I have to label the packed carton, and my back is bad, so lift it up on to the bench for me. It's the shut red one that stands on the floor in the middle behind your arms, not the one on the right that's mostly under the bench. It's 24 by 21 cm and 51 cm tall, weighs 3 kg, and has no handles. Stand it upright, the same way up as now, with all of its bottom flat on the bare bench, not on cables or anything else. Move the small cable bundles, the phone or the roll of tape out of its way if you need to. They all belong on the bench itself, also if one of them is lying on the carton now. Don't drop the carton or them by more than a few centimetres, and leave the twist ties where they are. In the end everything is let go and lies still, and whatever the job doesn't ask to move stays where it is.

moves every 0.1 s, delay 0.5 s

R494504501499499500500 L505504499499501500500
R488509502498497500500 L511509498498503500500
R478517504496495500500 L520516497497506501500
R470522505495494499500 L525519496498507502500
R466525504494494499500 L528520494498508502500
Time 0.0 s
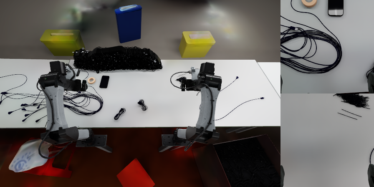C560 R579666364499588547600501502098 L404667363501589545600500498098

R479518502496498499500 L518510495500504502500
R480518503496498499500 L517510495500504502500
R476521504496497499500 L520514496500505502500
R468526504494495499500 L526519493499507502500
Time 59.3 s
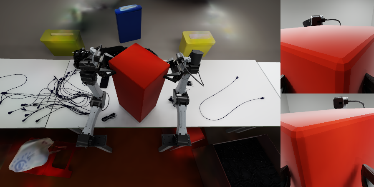C560 R529629365401492487486504599083 L471624369599488491491500400083

R501496492502497501500 L516512492500507503500
R501496493 L517513493499507503500
R501496494 L517513495497507503500
R500497495 L517513495497507503500
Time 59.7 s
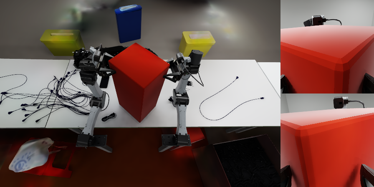C560 R529629365401492487487504599080 L471624370599488492491499400083

R500497496 L517513495497507503500
R500497497 L517513496497506503500
R500497498 L517513496497506503500
R500498498 L517512495499507503500
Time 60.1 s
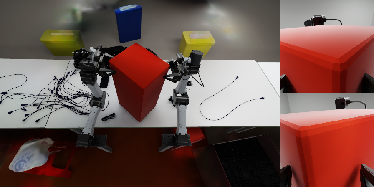C560 R529629364401492485485503599080 L471624369599488491491501400082

R500497498 L517512493499507503500
R500497498 L517513494498507503500
R500497498 L517513494498507503500
R500497497 L517513494498507503500
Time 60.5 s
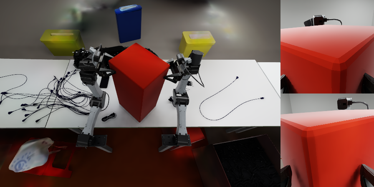C560 R530629363402491484484502599080 L471624370599488492492500400082

R500498497 L517513494498507503500
R500499498 L517513494498507503500
L517513494498507503500
R500500500 L500500500500500500500
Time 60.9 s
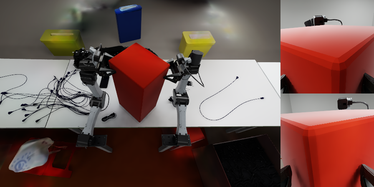C560 R530629364402491484484502599080 L471624370599488492492500400081

hold
L502500498
L508498496
L509498496499503498500
L509497496499503498500
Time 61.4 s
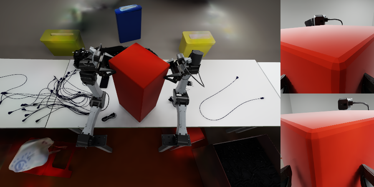C560 R530629363402491484484502599080 L470624370599488492492500400081

L509498496498502498500
R502501501499500500517 L508498497498502498517
R503501502499500500517 L506498496500502498517
R510501503499500501509 L499498498500500499509
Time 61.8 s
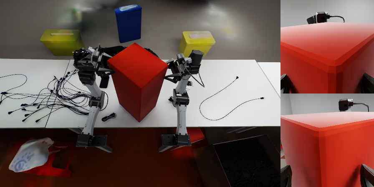C560 R529628363402492484484501599080 L468625371599490493493501400081

R518500504 L489498501499497499500
R527499505498501502500 L486493502495493496500
R529498504496501503500 L486489503491491492500
R522498501497500503500 L490487501496492491500
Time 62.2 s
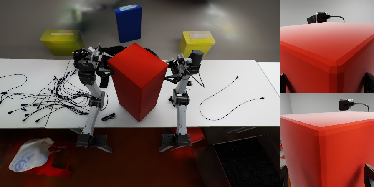C560 R530629363402492484484501599093 L469625370599491493493501400093

R513499500497498502500 L493483498498491488500
R508500500497498502500 L494482502491491486500
R508500502497499501500 L492481502490489485500
R509500502497500501500 L491481502488488484500
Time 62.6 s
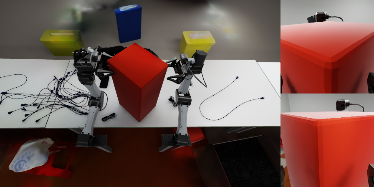C560 R535629365401491486486499599097 L467625370599491495495496400097

R509501503497500501500 L490484504488488484500
R508500502497500501500 L489486505488487485500
R508500503497500502500 L489490507486486485500
R509501503497500502500 L488493509486486486500
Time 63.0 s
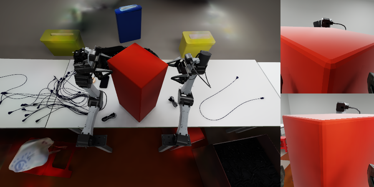C560 R539628365402489486486499599097 L465623370599485503500485401097

R507501503497500501500 L490492506493488489500
R506503503 L490494506494489490500
R506503504 L490497507493489491500
R507502504497500501500 L490499506492489491500
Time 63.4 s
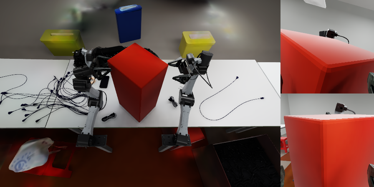C560 R541628365402488486486499599097 L463621369596476515507469405097

R506502504497500501500 L492497505495491493500
R505502503497500501500 L494496504499494494500
R504502503497500501500 L495495503500495496500
R503502504497500501500 L496496502500496496500
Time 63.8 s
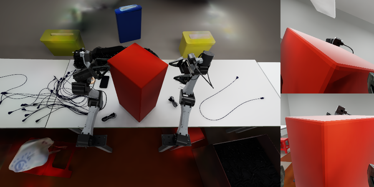C560 R543628365402487486486499599097 L461621371592471527513456411097

R503502504 L497497502500497497500
R503502504 L497497501500497497500
R503503503 L498498502500498498500
R502503503 L498499502
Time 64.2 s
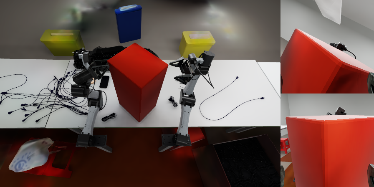C560 R544628365402487486486499599097 L460621372589470534516450415097

R501504503
R501504505
R501504505
R501503504
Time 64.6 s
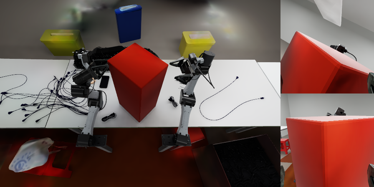C560 R544628365402487487486500599097 L459620372588468536517451415097

R501502503
hold
hold
hold
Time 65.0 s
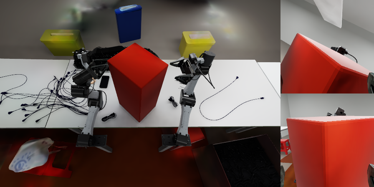C560 R544628365402486487486501599097 L459620372587467537517450415097

L500499497499500498500
L500498493499500497500
L495497493498495494500
L491498496497492493500
L489498499496490492500
L490498500497491493500
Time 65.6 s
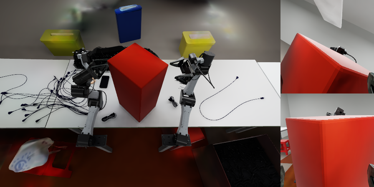C560 R544628365402486487486501599097 L459620372587467537517450415097

L490497501498492493500
L491495500499493493500
L492496501498494493500
L492497502498494494500
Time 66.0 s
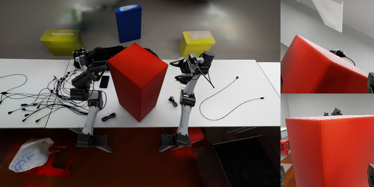C560 R544628366402486487486502599097 L457619369584464540518449416097

L495499503498496496500
L498500504498498498500
L500501504
L501502503
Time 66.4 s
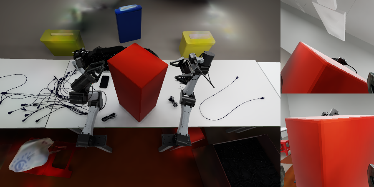C560 R544629366402486487486502599097 L454618368578458547521447418097

L501502503
L501502502
L501501502
hold
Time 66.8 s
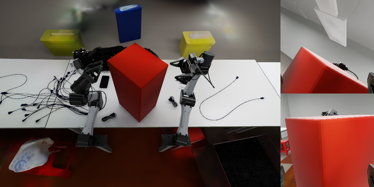C560 R545629366402486487486502599097 L451617367573454550523446419097

hold
hold
hold
hold
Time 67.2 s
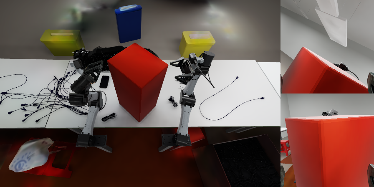C560 R545629366402486487486502599097 L451617368573455551523446419097

hold
hold
hold
hold
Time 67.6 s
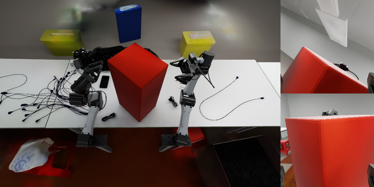C560 R545629366402486487486502599097 L451618368573455551523445419097

hold
hold
hold
hold
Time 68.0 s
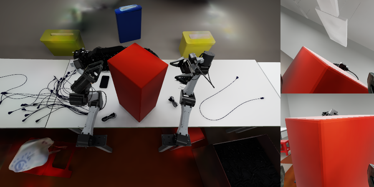C560 R545629366402486487486502599097 L451618368573455551522445419097

done
